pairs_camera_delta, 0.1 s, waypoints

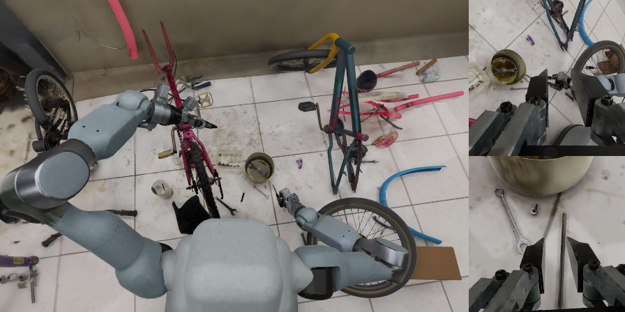R 245 210 1390, -27 -24 93, 88 -45 15, 21. L -80 -113 937, 76 13 64, 57 34 -75, 22. Camera 1463, 0 -34 -94

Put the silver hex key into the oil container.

R: position x=+15 y=+29 z=+5 rotation rx=+0.6 ry=+0.3 rz=+3.2 grip=-1 | L: position x=+1 y=+0 z=+0 rotation rx=+0.0 ry=-0.3 rz=-0.3 grip=+1
